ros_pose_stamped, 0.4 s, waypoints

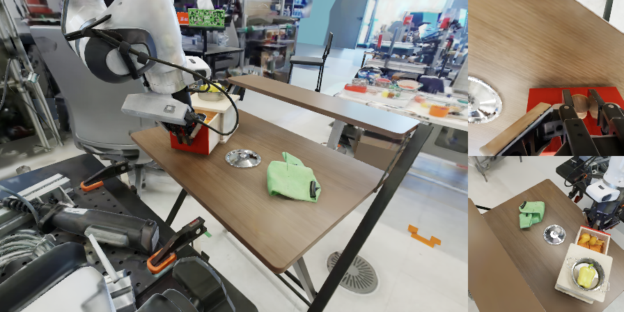R 511 134 56, 27 15 -95, -49 87 0, 23. Camera 184 -369 355, 62 60 -51, 72 -70 4
pose: {position: {x: 0.5108, y: 0.1345, z: 0.0556}, orientation: {x: -0.248, y: 0.956, z: 0.040, w: 0.153}}
gripper: {position: 0.0229}

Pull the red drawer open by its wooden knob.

pose: {position: {x: 0.5117, y: 0.1351, z: 0.0564}, orientation: {x: -0.248, y: 0.956, z: 0.040, w: 0.149}}
gripper: {position: 0.0341}
